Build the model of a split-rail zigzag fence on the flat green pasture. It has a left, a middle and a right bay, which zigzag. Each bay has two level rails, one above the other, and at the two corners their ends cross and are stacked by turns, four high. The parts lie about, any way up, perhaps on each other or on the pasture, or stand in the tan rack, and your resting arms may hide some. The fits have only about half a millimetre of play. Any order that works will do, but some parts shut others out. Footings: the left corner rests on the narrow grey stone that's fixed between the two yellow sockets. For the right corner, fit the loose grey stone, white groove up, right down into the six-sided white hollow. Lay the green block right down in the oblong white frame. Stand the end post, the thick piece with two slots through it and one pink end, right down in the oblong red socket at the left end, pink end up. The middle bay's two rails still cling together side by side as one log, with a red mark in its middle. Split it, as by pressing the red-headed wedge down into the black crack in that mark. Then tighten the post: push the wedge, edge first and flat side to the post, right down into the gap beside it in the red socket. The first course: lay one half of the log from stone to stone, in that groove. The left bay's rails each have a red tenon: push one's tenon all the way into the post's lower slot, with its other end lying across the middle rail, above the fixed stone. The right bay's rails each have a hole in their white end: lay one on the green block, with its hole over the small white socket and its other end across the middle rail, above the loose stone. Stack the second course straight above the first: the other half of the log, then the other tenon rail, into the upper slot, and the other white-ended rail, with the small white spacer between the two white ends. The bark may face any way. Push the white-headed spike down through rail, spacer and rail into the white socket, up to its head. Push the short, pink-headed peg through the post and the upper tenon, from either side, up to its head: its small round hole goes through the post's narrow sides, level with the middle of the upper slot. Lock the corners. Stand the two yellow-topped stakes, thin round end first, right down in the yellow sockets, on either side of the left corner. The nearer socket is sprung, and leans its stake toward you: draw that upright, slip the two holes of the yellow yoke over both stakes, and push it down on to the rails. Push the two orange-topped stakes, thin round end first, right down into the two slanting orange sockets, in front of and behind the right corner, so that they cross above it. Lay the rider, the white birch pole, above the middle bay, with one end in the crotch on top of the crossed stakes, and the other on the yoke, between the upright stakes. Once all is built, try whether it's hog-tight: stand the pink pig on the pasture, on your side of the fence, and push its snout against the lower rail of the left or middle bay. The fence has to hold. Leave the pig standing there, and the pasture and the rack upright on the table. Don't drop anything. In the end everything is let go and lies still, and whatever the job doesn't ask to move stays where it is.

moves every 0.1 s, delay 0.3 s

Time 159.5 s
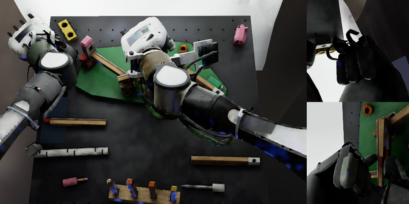C569 R497703346467594491530502405016 L442716366539576552416506554029

L501505497499500500493
L500504497499501501493
L500504498499501501493
L499504498499500500495
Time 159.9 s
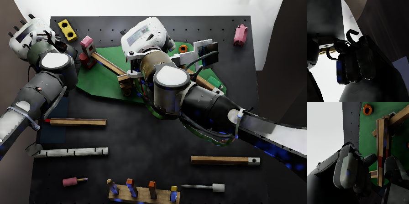C569 R497703346467594491530502405017 L443717366539576552416507554022

L499504498499500500495
R500495500 L500497498499500501507
R500489500 L499490498
R500481500 L499484498
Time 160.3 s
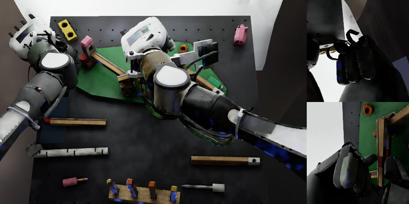C569 R497703346467594492530502405018 L443717366539576552416507554022

R499474501 L500479500
R500482501 L498482503
R502492501 L496488503
R503499500 L496494502
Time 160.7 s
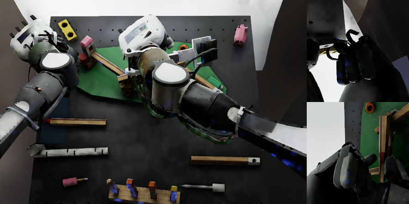C569 R496699345467594491531501405018 L444715364539578549416508554022

R503500500 L497495502
R502500500 L498496502
R502500500 L498496502
L498496502
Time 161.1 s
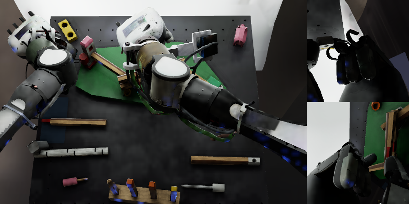C569 R496695346466594492531503405018 L443713365539577550416507554022

L499497501
L499498501
hold
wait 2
R509498490499503503505 L503489491500506500490
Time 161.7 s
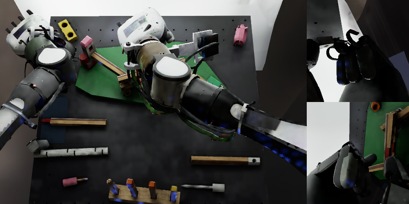C569 R496695346466594492531503405018 L443712365539577550416507554022

R517496481498507506505 L507478481500511499490
R518496484498506505505 L504479483500509499490
R522499484499504503505 L506480482501507499490
R523502480499504504505 L513480479501507500490
R526505475499505504505 L521479475500509500490
R520504483499503502505 L515486482500506499490
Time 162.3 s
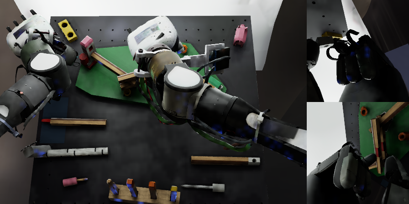C569 R501694340460591492524502403018 L446706360545577546423507563022

R520504483499503502505 L519488484500506499490
R521505480499504503505 L524488482500507500490
R525506475499503503505 L529485480500508500490
R520506483499502502500 L522490486500506499490
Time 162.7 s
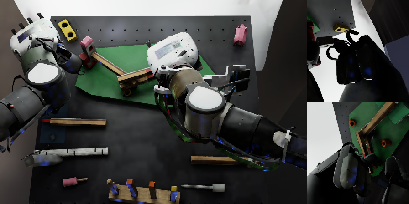C569 R508696332455589492519501402019 L452699352549577541429507570022

R520506483499503502505 L524492487500505499490
R521507480500504503505 L528493486500506500490
R524508475499504503500 L534491484500507500490
R519506482 L527494488500506499490
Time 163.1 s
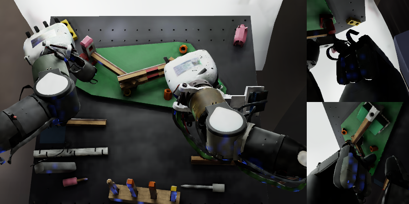C569 R515699324450587493515500401020 L461695346552577537435507576022

R519506483499502501505 L530496490500506499490
R520507481500503503500 L534497489500506500490
R524511475499504503500 L539496488500507500490
R519508482499503501500 L533498490500507499490
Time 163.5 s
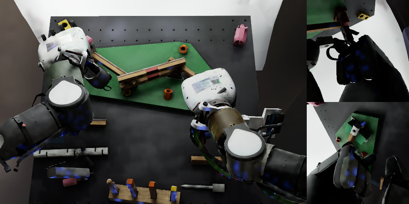C569 R521702316447585493511499401021 L469692342554577534440507580022

R518507484499502501500 L534500491500507499490
R517509483499503504500 L536501492500507500490
R521512479499504503500 L539500492500507500490
R517509485 L533500493499505499490
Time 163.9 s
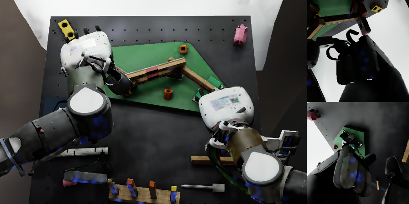C569 R528705308443582496506499400022 L481691338557577530447507584022

R512507489499502500500 L534502494499505500490
R508507492499502502500 L536503496500506500490
R509509490499502503500 L539504496500507500490
R507506493 L532503496500506500490
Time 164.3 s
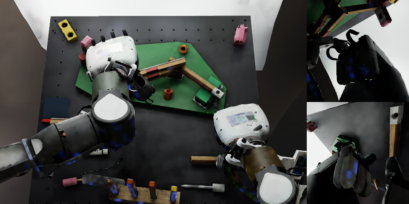C569 R533708302439580497502498400022 L492691335559577526453507588022

R506504495499501500500 L533504496500506499490
R504504496 L536506498500507500490
R503504496500502501500 L540507498500507500490
R503504497 L531506497500505500490
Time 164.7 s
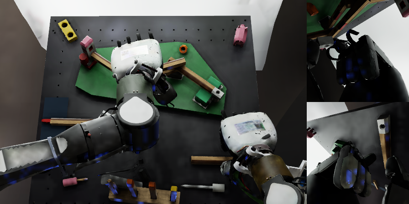C569 R535711299436577498499497400022 L503692333560577521459507591022

R501502498 L533508497499507500490
L533510498499508500490
L532510500500507499490
L528510498500506500490
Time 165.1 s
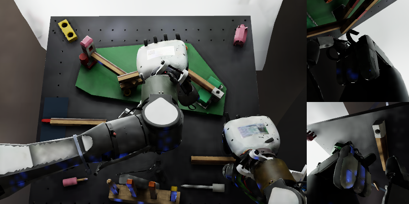C569 R537712298436577500496497400022 L516693333562577517466506594022

L519508497499504500490
L515508498499504500490
L513508499499504500490
L511509500499504500490
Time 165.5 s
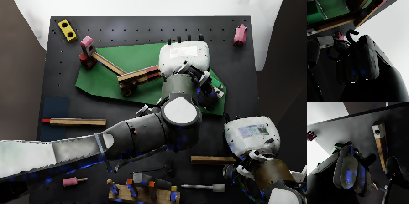C569 R537712298436577500496497400022 L525695333563576512474506596022

L510508499500504500490
L509507499500503501490
L508507499499503501490
L509506499499503500490
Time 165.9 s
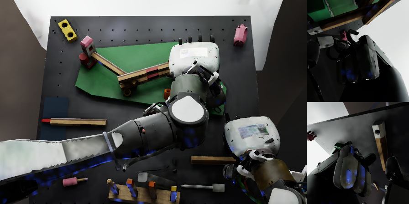C569 R537712298436577500496497400022 L530697333564576509479507597022

L509506499500503500490
L505506498
L503505498
L501503498
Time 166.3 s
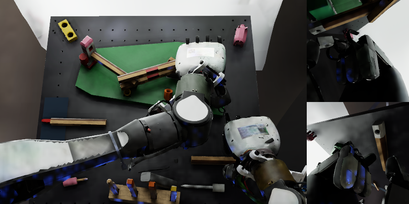C569 R537712298436576500496497400022 L532699334564577507482506598022

L501502499
L501502499
L501502499
L501502499
L500502499
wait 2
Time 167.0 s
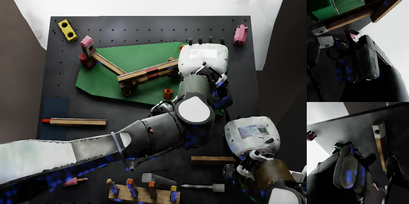C569 R537712298436576500496497400022 L533700333564577506483506598022

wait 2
L501502500
L501505500
L501507500
L501507499
L500504500
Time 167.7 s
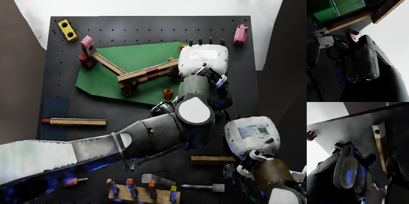C569 R537712298436576500496497400022 L533700333564577506484506598022

hold
hold
hold
R499504501 L500500500500500499507
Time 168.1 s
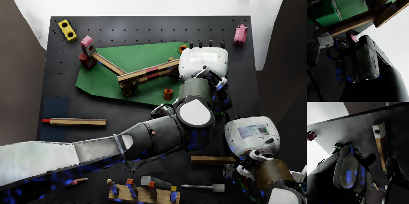C569 R537712298436576500496497400022 L534702333563577506484506598022

R497508500
R498511500
R497513500
R498512501
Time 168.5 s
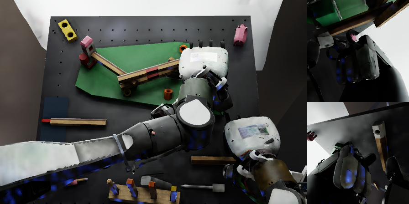C569 R537712298436576500496497400022 L534702333564577506484506598022

R498511501
R499507501499499500495 L500500500500500500518
R499506500499499500495 L500500500500500500518
R499505501499500500493 L500500500500500500509
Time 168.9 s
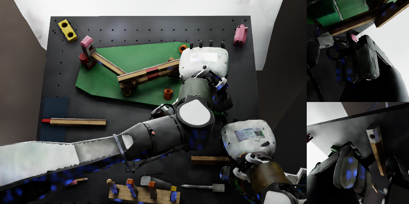C569 R536716298435576500496497400022 L534702333564577506484506598022

R500505501499500500493 L500500500500500500506
R499505501499500500493 L500500500500500500505
R500505501499500500494
R500505502500500500495
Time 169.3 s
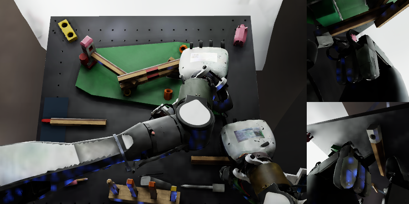C569 R536716298436576500497498400021 L534702333564577506484506598027

R500505503500500500495
R500504503500500499495
R501504503500500499495
R500504503500500500495
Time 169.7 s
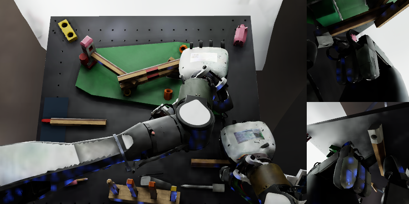C569 R535717297435576499497496400013 L534702333564577506484506598028

R500503503500500500495
R501497503500500499507 L500495501
R501490503 L500491501
R501484503 L499482501
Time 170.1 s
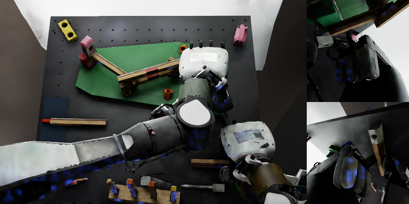C569 R535717297435576499497496400013 L534702333564577506484506598028

R500480503 L500474502
R501486502 L500479502
R501494501 L500489502
L499497501
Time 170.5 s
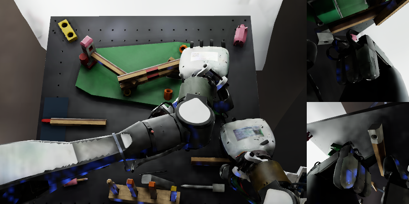C569 R535714297436577498497496400013 L534700332564577504484507598028

hold
hold
hold
hold
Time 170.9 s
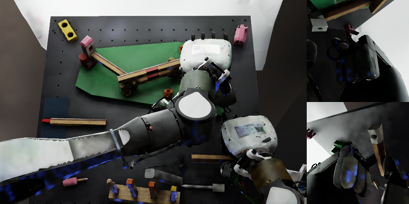C569 R535711298435576499497496400013 L534695333565576505484506599028

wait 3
R500500500500500500490 L489496496500502503500
L477493493499503506500
L466494493499503506500
L462494495500502504500
L460497495500501503500
R496490510500506500492 L459500494500501503496
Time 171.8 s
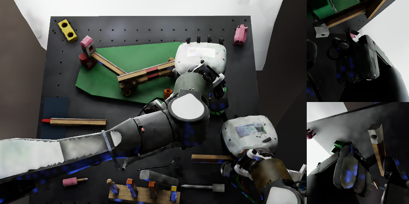C569 R535711298435576499497496400013 L529695330560580502488507599028

R492481519500511500492 L459502493499502503500
R486475525502513502492 L460504492499502504500
R482478528501512503492 L460505494500501503500
R482481532500511502492 L462506494500501503500
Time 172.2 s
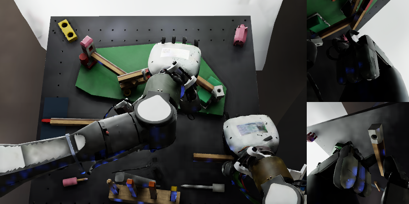C569 R536709299437577502491495401013 L515693329556583500490506599028

R482482535501511501492 L461506493499501503500
R486487525501508501492 L472504496
R486490526501507501492 L472504497500501502500
R486491531500509500492 L469506496500502503500
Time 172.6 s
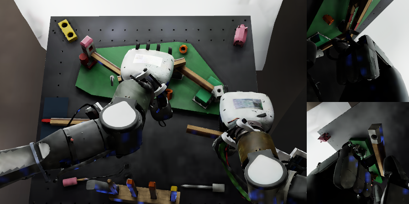C569 R532701309437577512475495403013 L502696326552585498493506600028

R485489537501511500492 L466508493499502503500
R486491527501507501492 L472506496
R486495526500507500492 L469506497500500502500
R487497531500510500492 L466507496500502503500
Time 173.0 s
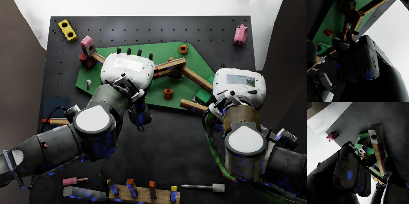C569 R529698318438577519465495406013 L493697324550586497495507600028

R486497535500512500492 L463510494499502503500
R487499529501510500492 L459511496499501504500
R489502521500508500492 L458511497500501504500
R491505516500507500492 L460511496500501504500
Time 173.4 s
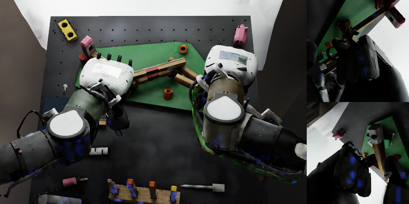C569 R525695331442576528452495412012 L481700323547588495498507600028

R493504512500506500492 L462512496499502504500
R495503508500504500492 L467512497499502504500
R496502506500503500492 L473511498499501503500
R497502505 L476509500500501503500
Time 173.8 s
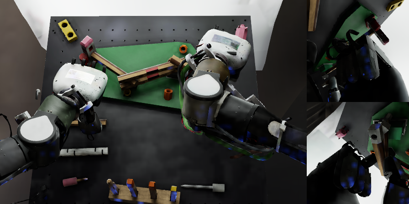C569 R523696339445576534443495418012 L467704322542591494500507600028

R497502504500502500492 L482507500
R498501502 L486507500499501503500
R498501501 L489507500
L492507501500500502500
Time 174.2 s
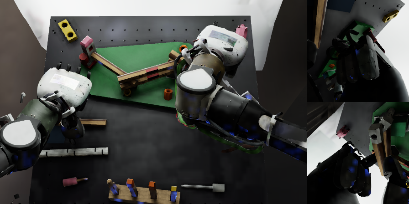C569 R522696342446576537440496420012 L458708321539592492502507600028

L492507501
L493506501500501502500
L493506500
L493506500499501502500
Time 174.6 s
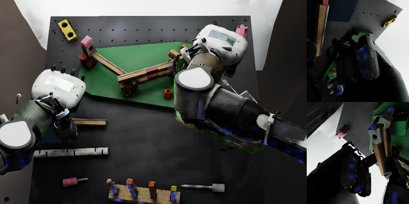C569 R521696342446576537439496421012 L454710321536593492503508600028

L495505500
L498502501
hold
hold
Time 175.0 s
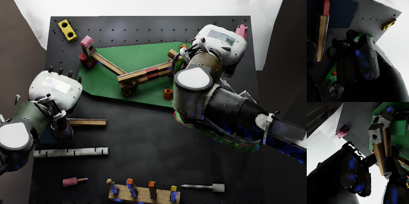C569 R521696342446576537439496421012 L452712321534594491504508600028

hold
R500502501
R500505501
R499507501
R499508500
R499504500
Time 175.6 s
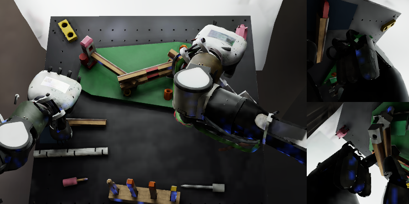C569 R521697342447576537439496421012 L451712321533594491503508600028

hold
hold
hold
hold
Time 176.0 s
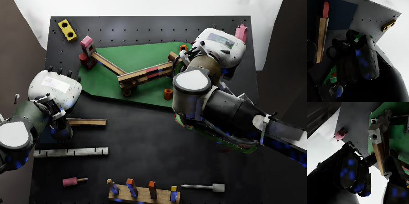C569 R521699342447576537438495421012 L451712322533594491504508600028

R500500500500500500507 L500504500
L500508500
L500511500
L501512499
L501511499
L502511499
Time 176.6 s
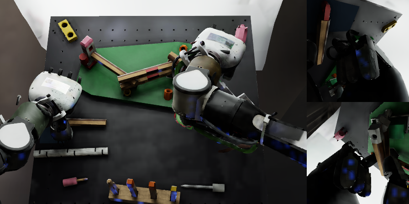C569 R521699342447576537439495421012 L451714322533594491503508600028

R500500500500500500517 L501509499500500500495
R500500500500500500517 L501508499499500500495
R500500500500500500509 L501507498499501501493
R500500500500500500507 L500506497499501501493
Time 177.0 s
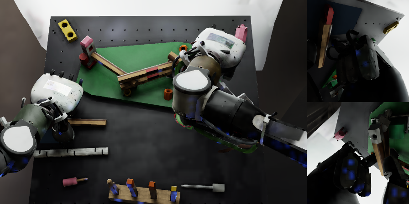C569 R521699342447576537439495421013 L452716322534594492504507600026

R500500500500500500506 L500506497499500501493
R500500500500500500505 L500506496498500500493
R500500500500500500505 L500505496498500500494
L500504496498500500495
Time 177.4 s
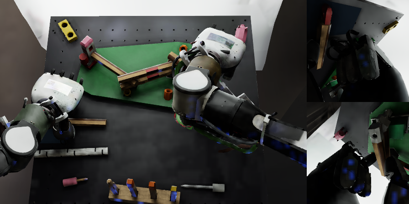C569 R521699342447576537439495421018 L452717323534594493504506600019

L500504495498501500495
L500504495498501500495
L499504495498501500495
L500504494498500500495
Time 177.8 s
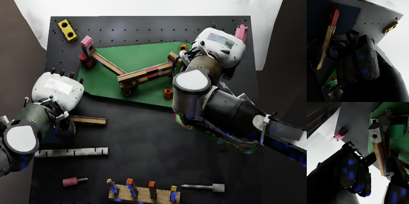C569 R521699342447576537439495421019 L452717323534594494503506600013

L500504495499500500495
R500495500 L500497495499500500507
R501489500 L499490495
R501482500 L499484496
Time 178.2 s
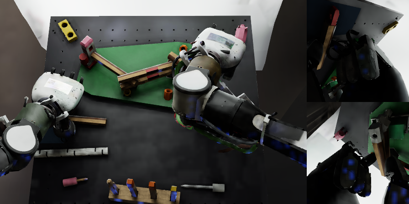C569 R521699342447576537439495421019 L452717323534594493503506600013

R500476500 L502479498
R501483500 L502482503
R501493500 L501487505
L499492503
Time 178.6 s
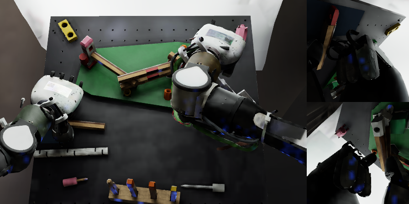C569 R521696342447576537439495421019 L451717321533594490503510599012

L500493503
L500494503
L501494503
L500495502
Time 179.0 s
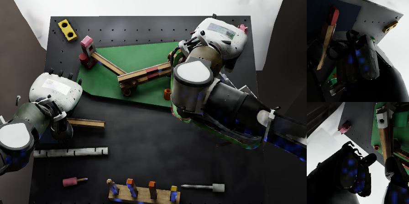C569 R520691343446575537439496421019 L451713321533594490503509599012

L500497502
hold
hold
hold
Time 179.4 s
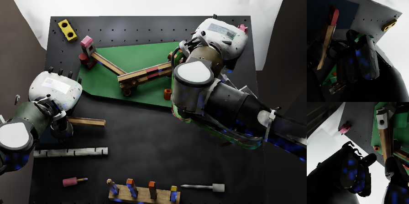C569 R521691342446576537439496421019 L452712321534594491504509600012

R503498488500494499505 L506491506502506498490
R505496475500488498505 L512482511503512496492
R509499466500488499505 L515480515504513496492
R511504463500490499505 L513483517504511496492
R511506465499491499505 L513486516503509497492
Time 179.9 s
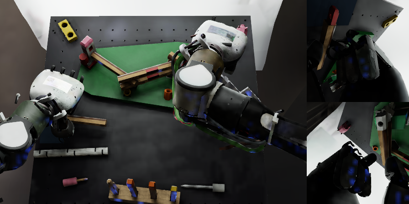C569 R521691340445576534443496418019 L454710322535593490510507599012

R510508465499492499505 L516487518503509497492
R510509466500492499505 L522487520503510497492
R510510466500493499505 L524488520503510497492
R510511466500493499505 L521492516501508497492
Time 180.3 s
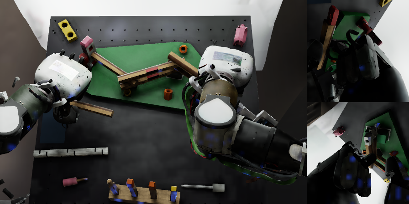C569 R524693326443578526455496411020 L458703328537592490524501597012

R510511465500493499505 L516495512500508498492
R509511466500493499505 L512497509499507499492
R509512466500492498505 L516496515499508501492
R509514465499492498505 L521495520499509502492
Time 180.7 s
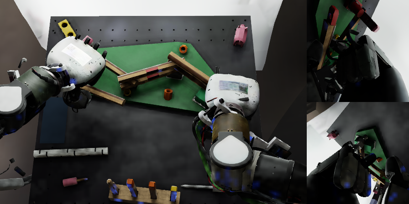C569 R526696315442578521463497407021 L465699333539592488535497594012

R509514466499493499505 L522495523500509504492
R508514468499493499500 L520497519500508504492
R508513471500492498500 L517500513499506502492
R506512475499493498500 L512502509498504502492
